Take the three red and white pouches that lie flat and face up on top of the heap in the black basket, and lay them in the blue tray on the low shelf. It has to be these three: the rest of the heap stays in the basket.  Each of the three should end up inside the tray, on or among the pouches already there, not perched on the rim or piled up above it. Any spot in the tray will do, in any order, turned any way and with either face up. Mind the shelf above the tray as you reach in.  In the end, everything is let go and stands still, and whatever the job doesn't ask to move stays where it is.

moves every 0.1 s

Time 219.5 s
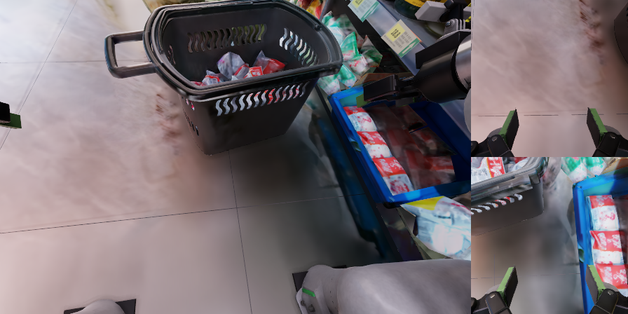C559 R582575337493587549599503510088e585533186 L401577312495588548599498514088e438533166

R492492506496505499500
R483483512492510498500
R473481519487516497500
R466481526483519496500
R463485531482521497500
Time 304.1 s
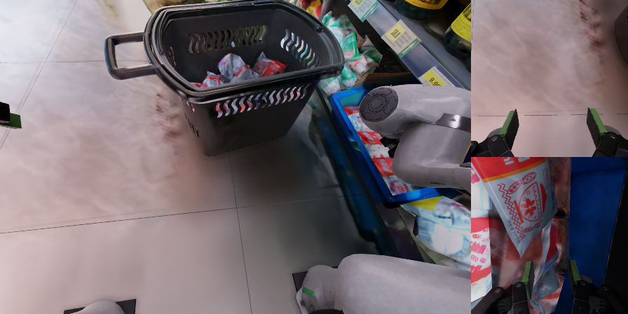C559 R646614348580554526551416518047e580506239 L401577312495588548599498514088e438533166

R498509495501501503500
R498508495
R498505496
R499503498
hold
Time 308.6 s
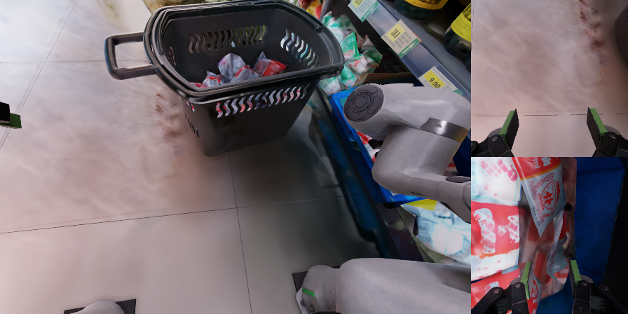C559 R631610343580555525552416517056e578508228 L401577312495588548599498514088e438533166

R460477490503501491538
R453473489505501489525
R458474488506501489512
R461468486505501494500
R462462484504501499500
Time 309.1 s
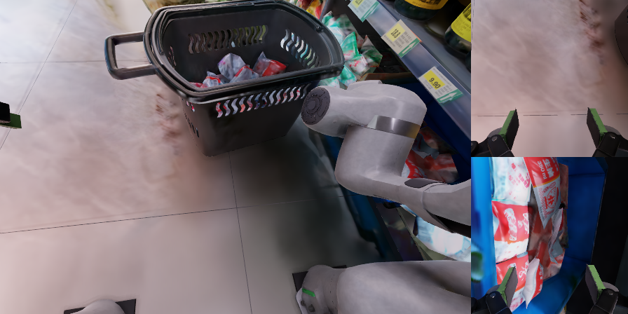C559 R615604341586546523543411516087e576509226 L401577312495588548599498514088e438533166

R473459486502501508500
R484458487499499515500
R488464487497499520500
R487471485496500523500
R478474487496501524500
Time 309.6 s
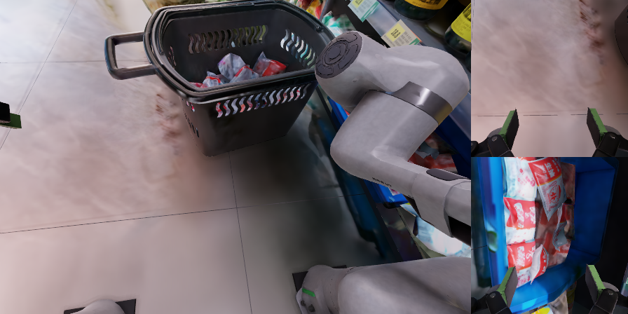C559 R607593338575563519561422517087e580512215 L401577312495588548599498514088e438533166

R471473490496502523500
R464467493496502520500
R459461496496502518500
R471470497497501512500
R484481498499500507500
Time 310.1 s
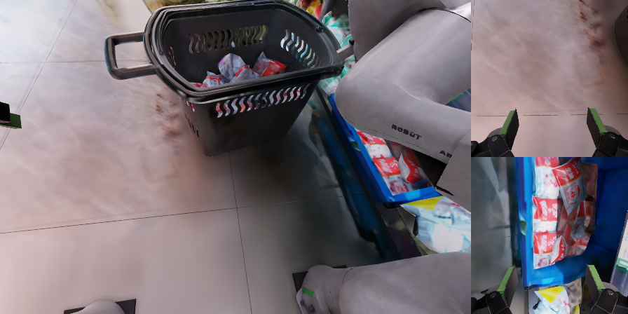C559 R593582337559579514577439517087e584514212 L401577312495588548599498514088e438533166

R496493498499500503500
R501499497
R502500497
R502500497
R502499498
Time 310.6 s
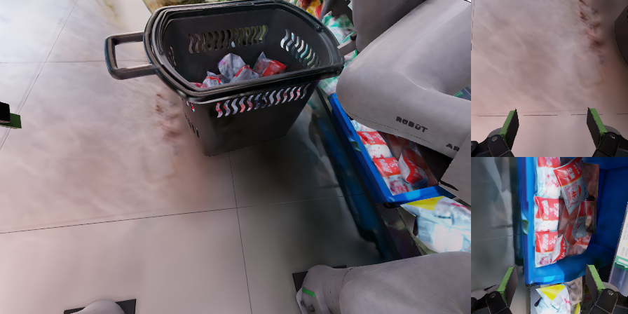C559 R593582336558580513578440517087e584514212 L401577312495588548599498514088e438533166

R501499498
hold
R500498499
R500498499
hold
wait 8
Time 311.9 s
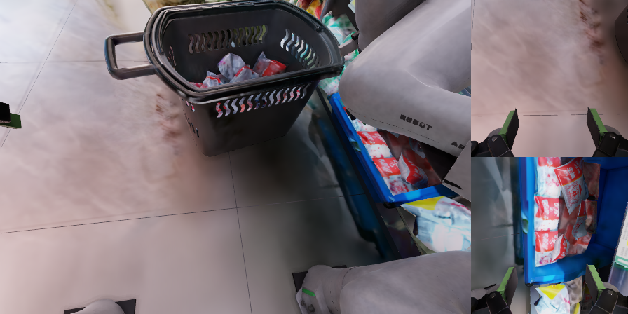C559 R593581336558581513579441518087e585514212 L401577312495588548599498514088e438533166

hold
hold
hold
hold
hold
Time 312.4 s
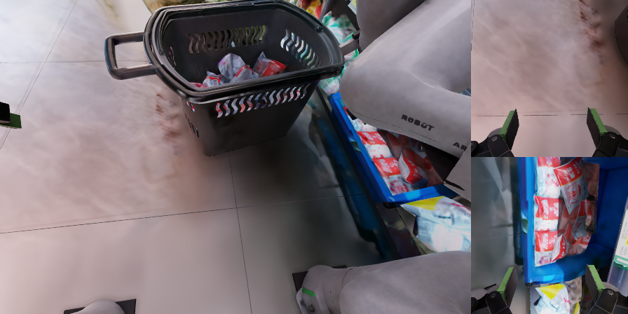C559 R593581336558581513579441518087e585514212 L401577312495588548599498514088e438533166

done
